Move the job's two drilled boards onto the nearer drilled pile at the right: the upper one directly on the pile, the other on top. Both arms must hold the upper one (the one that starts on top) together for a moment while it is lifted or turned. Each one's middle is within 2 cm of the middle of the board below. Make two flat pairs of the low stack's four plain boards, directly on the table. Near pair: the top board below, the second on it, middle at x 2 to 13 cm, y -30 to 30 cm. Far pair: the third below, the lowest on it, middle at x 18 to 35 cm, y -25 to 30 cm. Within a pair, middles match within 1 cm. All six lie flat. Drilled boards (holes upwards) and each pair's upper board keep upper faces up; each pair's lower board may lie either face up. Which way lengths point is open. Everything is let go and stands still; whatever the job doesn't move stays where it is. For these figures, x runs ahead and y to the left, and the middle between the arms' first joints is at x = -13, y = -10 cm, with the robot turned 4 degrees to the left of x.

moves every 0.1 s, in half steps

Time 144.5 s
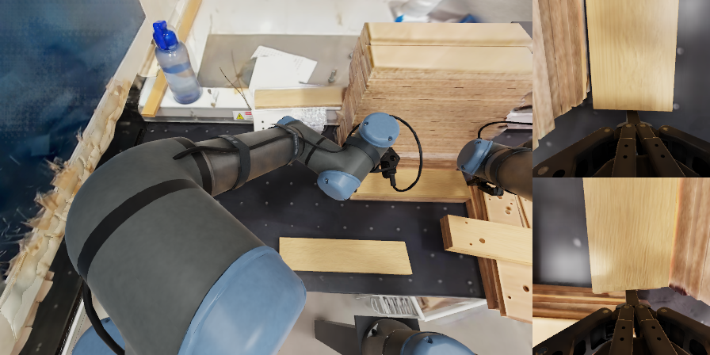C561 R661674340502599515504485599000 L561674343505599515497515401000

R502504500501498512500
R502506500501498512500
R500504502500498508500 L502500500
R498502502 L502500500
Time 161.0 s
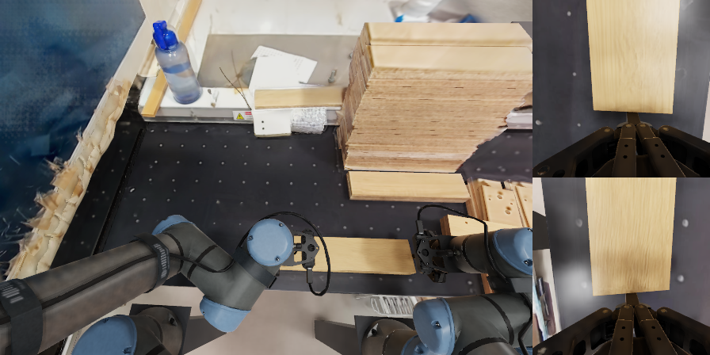C561 R603678285496599516504485599000 L505678288505599515497515401000

R510486503 L492486502
R506476502 L496476502
R502466502 L502466500
R506468506 L506466504
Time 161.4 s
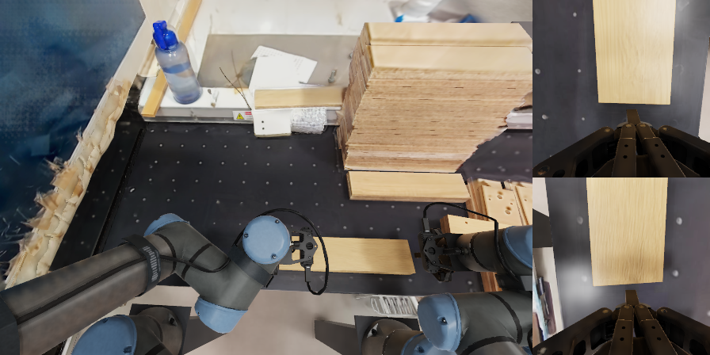C561 R604674285495599516504485599000 L504674289506599515497516401000

R509468511500500498500 L510470509
R511472513 L511472513
R515474513500500496500 L513474515
R517476515500502496500 L517474515
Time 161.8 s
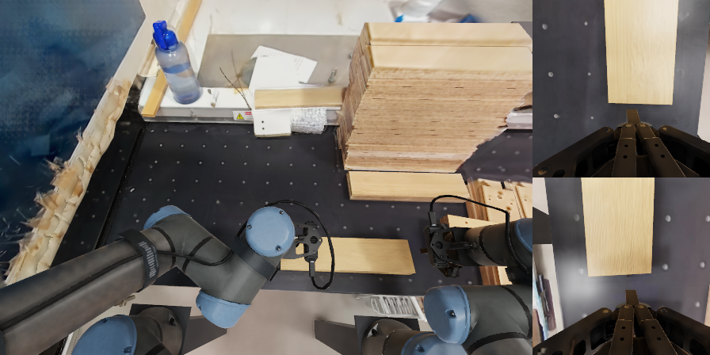C561 R606669287497599516504484599000 L506669291506599515497516401000

R519478517500502494500 L519478517
R519478519 L517480517
R519478519500500494500 L517480517
R519478517 L517478517
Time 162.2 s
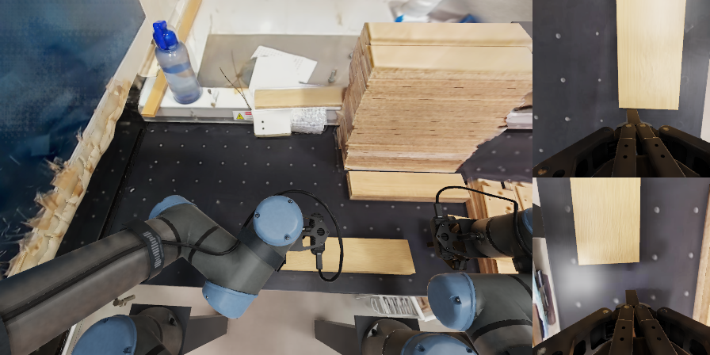C561 R610665290500599516504484599000 L509665294506599515497516401000

R519480517500500494500 L519478517
R519480519 L519480519
R519482519500500494500 L519482519
R521484519498500494500 L519484519
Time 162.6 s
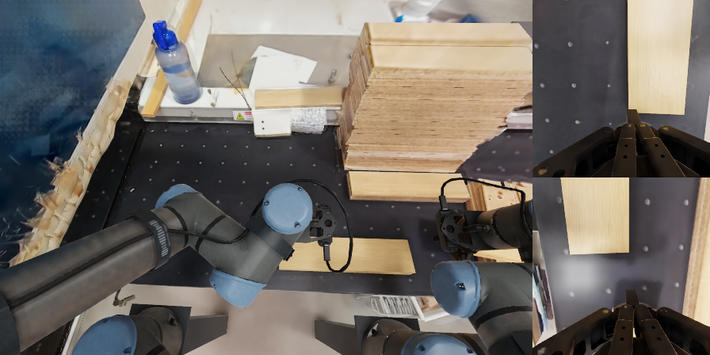C561 R613662293503599516503484599000 L512662297506599515497516401000

R523484519498500494500 L521484519
R523486521500500494500 L521486519
R523486521 L523488521
R523490523500500494500 L523490521
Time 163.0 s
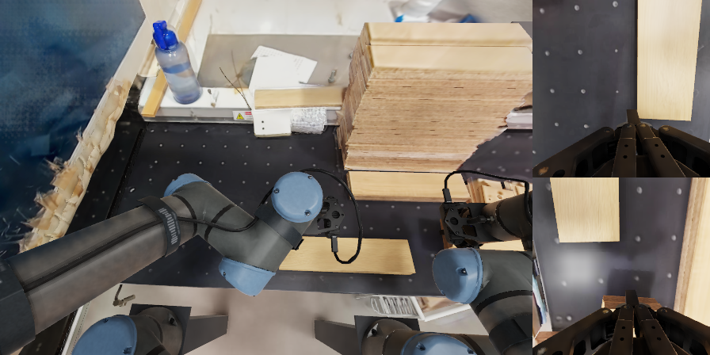C561 R617660297506599516503484599000 L516659301506599515497516401000

R523490523500502494500 L523490521
R523492523500502492500 L521492521
R523492525500500494500 L523494521
R525494525500500494500 L523496521
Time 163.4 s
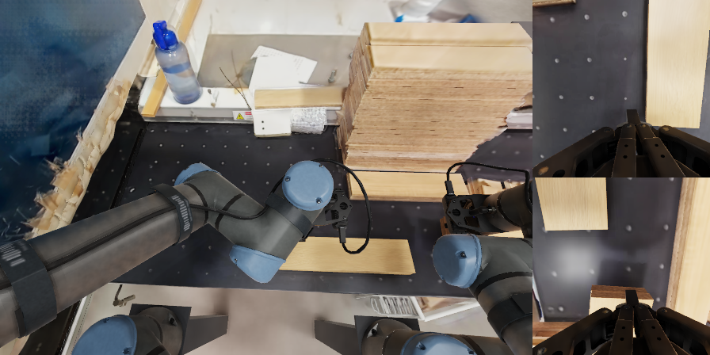C561 R621659301510598515503484599000 L520658305506599515497516401000

R525496523500500494500 L523498521
R525496523500502494500 L523498523
R525496523500500494500 L523498523
R525496523500500494500 L523498523
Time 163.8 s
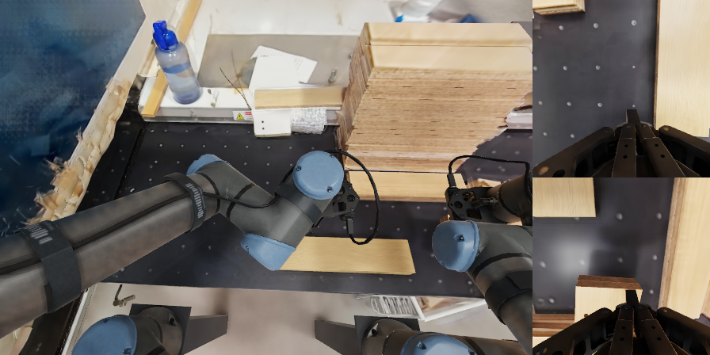C561 R626658305514598515502484599000 L525658309506599515497516401000

R525496523500500494500 L523498521
R525496525500500494500 L525498521
R525498525500500494500 L525498521
R525498523500500494500 L523498523
